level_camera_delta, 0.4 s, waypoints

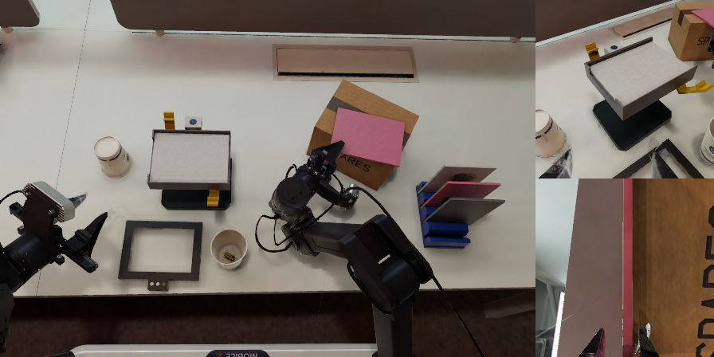R 194 817 440, 66 0 75, 0 100 1, 22. L -246 707 264, 53 38 76, 82 0 -57, 49. Camera 957, 5 91 41, 100 -6 0

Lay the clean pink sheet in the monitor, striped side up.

R498503504499499499478 L500500500500500500501
